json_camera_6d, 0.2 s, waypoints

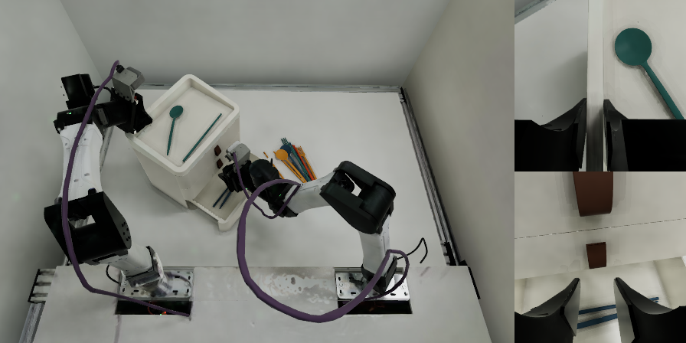R -96 -1 996, -73 -43 53, 66 -65 39, 33. L -307 -151 886, 48 -35 81, 83 48 -28, 16. Camera 964, 2 -50 -87
{"right": {"position": [-0.096, -0.001, 0.996], "rotation": [-0.174, -0.634, -0.753, 0.655, -0.646, 0.392], "gripper": 0.033}, "left": {"position": [-0.307, -0.151, 0.886], "rotation": [0.291, -0.803, -0.520, 0.830, 0.482, -0.281], "gripper": 0.016}}

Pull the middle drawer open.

{"right": {"position": [-0.111, -0.013, 0.999], "rotation": [-0.171, -0.636, -0.753, 0.662, -0.640, 0.390], "gripper": 0.034}, "left": {"position": [-0.307, -0.151, 0.886], "rotation": [0.290, -0.805, -0.518, 0.831, 0.480, -0.281], "gripper": 0.000}}
